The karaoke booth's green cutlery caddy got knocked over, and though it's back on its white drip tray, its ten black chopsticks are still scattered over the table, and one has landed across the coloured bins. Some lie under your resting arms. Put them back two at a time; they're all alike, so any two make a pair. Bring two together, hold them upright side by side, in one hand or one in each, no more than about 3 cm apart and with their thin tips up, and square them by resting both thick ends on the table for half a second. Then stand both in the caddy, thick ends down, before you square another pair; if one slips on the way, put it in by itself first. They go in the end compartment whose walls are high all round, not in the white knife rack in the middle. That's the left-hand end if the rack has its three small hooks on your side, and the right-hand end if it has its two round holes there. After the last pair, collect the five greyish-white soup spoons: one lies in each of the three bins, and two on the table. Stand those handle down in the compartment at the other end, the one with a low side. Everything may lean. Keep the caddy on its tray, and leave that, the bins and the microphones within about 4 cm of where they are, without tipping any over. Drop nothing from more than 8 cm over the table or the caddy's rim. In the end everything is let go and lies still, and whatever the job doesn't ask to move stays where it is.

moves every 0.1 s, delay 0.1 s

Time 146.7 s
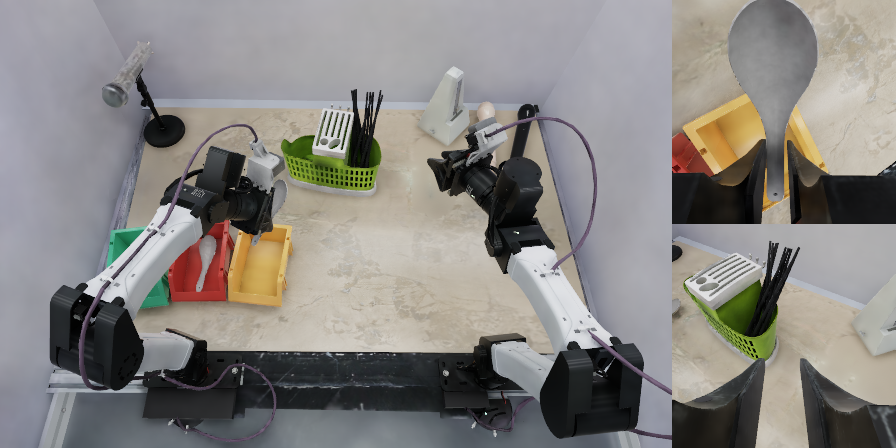C562 R553673383451510587587502549030 L468702362548576544580482442014

L523468544526523484490
L522468543526523485490
L521467542526523485490
L520465542527523485490
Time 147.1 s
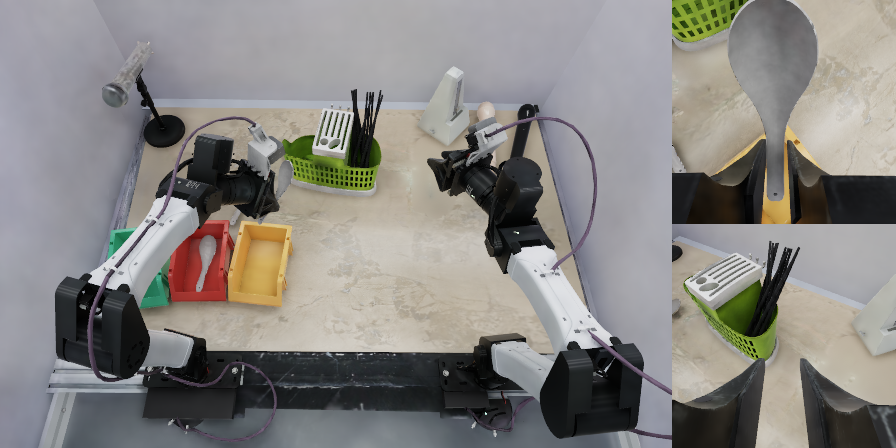C562 R553673383451510587587502549030 L472697372564562546567484428014

L520464541527524485490
L519464539527524485490
L518465538527524485490
L517465536527523485490
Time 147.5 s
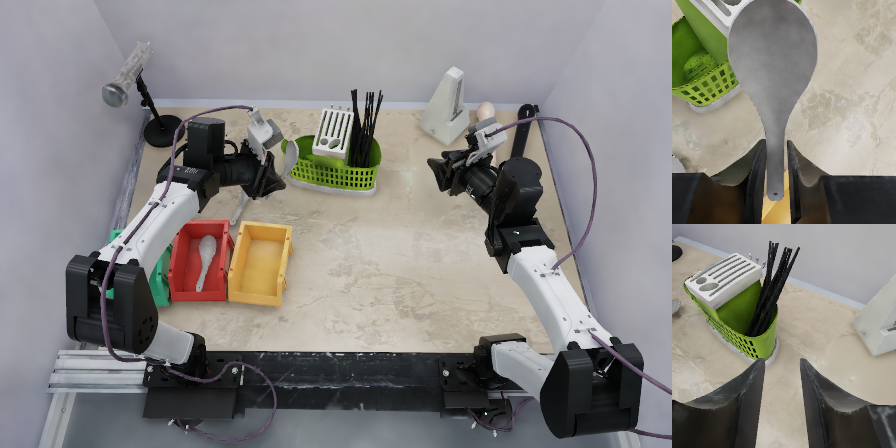C562 R553673383451510587587502549030 L476691383578545543552489416014

L516465535527523485490
L516465534527523485490
L514466534526522486490
L513468533525521486490
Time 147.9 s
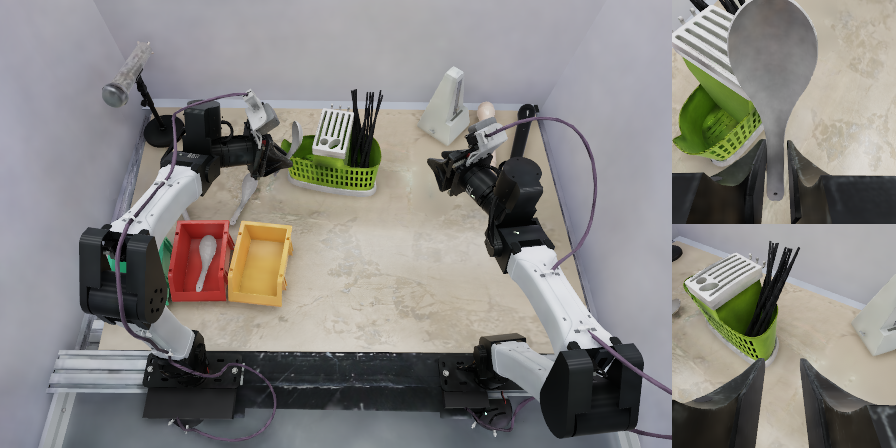C562 R553673383451510587587502549030 L480685393589528535537499407014

L511474534523519488490
L510480535521517490490
L510491538517513492490
L509500540513509494490
